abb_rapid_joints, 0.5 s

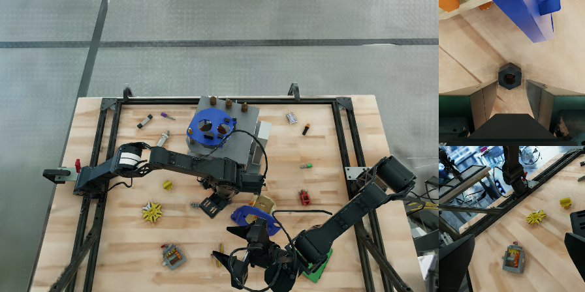R joints 39 112 76 6 56 53, -198 14 206, 34 90 -27, 78 -43 -45, 80. L joints -3 136 109 -63 0 -140, -30 4 26, 0 -2 -100, -73 68 -1, 33. Camera -310 19 1023, 43 1 -90, 0 -100 -1
T_ROB_R: MoveAbsJ [39.2,111.5,75.8,6.0,55.7,52.8], vmax, fine, tool0;
T_ROB_R: g_MoveTo 79.8;
T_ROB_L: MoveAbsJ [-3.4,135.8,108.6,-63.2,0.1,-140.5], vmax, fine, tool0;
T_ROB_L: g_MoveTo 32.7;

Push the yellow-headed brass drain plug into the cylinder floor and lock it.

T_ROB_L: MoveAbsJ [-1.7,118.5,86.4,-58.3,-0.1,-104.5], vmax, fine, tool0;
T_ROB_L: g_MoveTo 27.2;
